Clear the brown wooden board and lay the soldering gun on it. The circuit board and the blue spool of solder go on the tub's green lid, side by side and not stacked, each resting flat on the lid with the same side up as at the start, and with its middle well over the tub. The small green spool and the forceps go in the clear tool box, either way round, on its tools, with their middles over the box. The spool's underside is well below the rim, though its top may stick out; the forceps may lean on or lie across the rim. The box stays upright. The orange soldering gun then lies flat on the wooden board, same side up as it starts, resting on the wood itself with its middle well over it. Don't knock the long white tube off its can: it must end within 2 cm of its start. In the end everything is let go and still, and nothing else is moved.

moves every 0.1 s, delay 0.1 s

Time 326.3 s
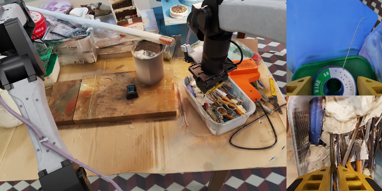C550 R528621355500600505590498544007 L362618407434575506511502599052

R496510500499499503493
R495512500499499503493
R495511498498499502493
R496509498497499502493
R496507498497500502493
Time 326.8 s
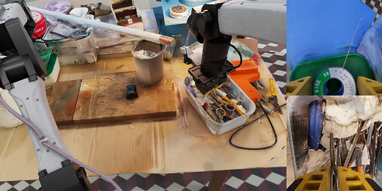C550 R527622356500600506589497545007 L363618407434575507512502599052

R496507498497500502493
R496507498497500502493 L498500499
R496507498497500502493 L498500499
R496507498498500502493 L498500499
R497507498 L498500499
R498507498 L498500499
R500507498 L498500499
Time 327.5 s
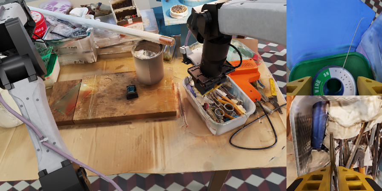C550 R526622356498600506589499546007 L363618407435576507512501599052

R500506499 L498500499
R501506499 L498500499
R501504499 L498500499
R500502499 L499500498
L499500498
